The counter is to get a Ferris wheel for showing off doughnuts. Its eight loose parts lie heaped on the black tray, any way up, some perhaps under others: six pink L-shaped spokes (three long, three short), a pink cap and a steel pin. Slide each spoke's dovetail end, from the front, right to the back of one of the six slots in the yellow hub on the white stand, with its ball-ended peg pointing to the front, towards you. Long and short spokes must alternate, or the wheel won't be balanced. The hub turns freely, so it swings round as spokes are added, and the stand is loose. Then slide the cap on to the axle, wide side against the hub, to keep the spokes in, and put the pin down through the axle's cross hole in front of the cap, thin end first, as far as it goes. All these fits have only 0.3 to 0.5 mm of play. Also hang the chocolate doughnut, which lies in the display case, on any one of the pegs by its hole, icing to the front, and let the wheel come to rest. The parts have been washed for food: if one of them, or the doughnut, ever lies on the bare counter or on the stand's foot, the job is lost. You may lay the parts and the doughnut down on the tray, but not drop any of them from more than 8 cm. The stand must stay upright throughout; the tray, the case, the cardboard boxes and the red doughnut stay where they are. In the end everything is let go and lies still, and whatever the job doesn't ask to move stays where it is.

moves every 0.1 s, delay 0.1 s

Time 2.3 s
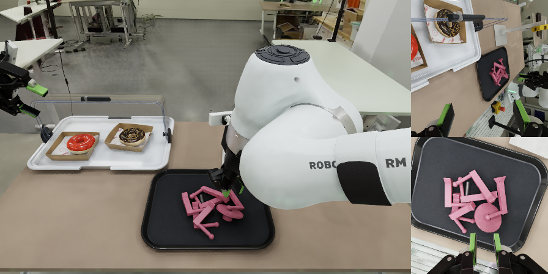C538 R516616338492598518593502536026e602512248 L396586384582558504558419488088e388513276

R470521473508472489500
R469527474509473490500
R475527481508478492500
R486522494504487495500
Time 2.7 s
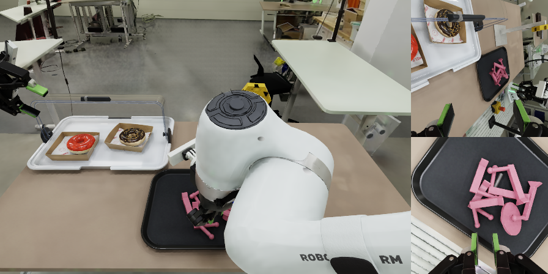C538 R505626327497596528571482568024e598512252 L396586384582558504558419488088e388513276

R492517500502494498500
R498506505
R499502501
hold
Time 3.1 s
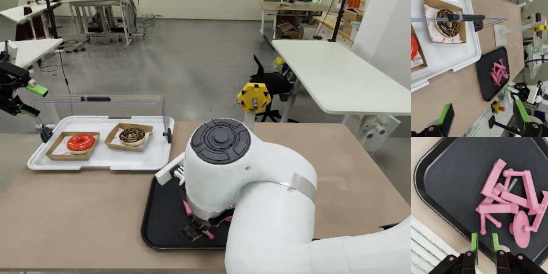C538 R503631327497596529567480572024e595512256 L396586384582558504558419488088e388513276

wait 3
R500505501
R499511503500501499500
R498521507
R496526510499500499500
